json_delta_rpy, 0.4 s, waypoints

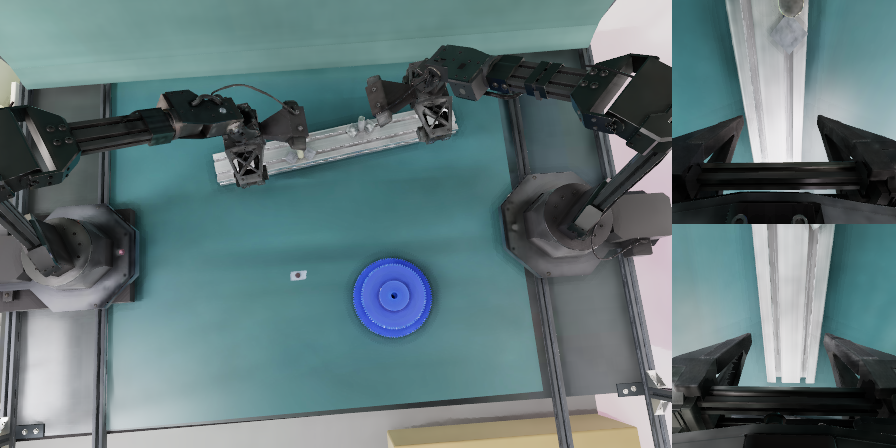R 229 -219 46, -2 0 -100, 99 16 -1, 73. L 172 122 44, 0 -2 -100, -99 -14 0, 73. Camera -172 -28 989, 21 -1 -98, -7 -100 -1

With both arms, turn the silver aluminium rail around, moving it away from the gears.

{"right": {"position": {"x": -8.4, "y": -12.4, "z": 74.5}, "rotation": {"roll": 0.6, "pitch": -1.0, "yaw": -0.1}, "grip": 1.00}, "left": {"position": {"x": -5.7, "y": 16.9, "z": 74.3}, "rotation": {"roll": -0.6, "pitch": -0.3, "yaw": 0.2}}}
